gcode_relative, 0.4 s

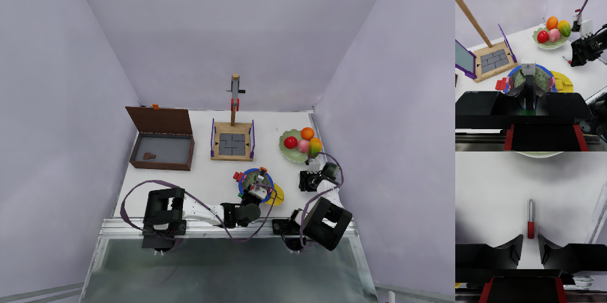R 203 -398 32, 50 4 -86, 5 -100 -1, 39. L 152 -121 162, 88 -46 -15, -47 -88 -7, 18. Camera -132 25 973, 50 -2 -87, -1 -100 2

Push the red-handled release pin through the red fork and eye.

T1 G91 G1 X2.1 Y0.8 Z-7.4 A0.0 B0.0 C0.0 S39.2
T2 G91 G1 X0.0 Y0.0 Z0.0 A0.0 B0.0 C0.0 S0.0
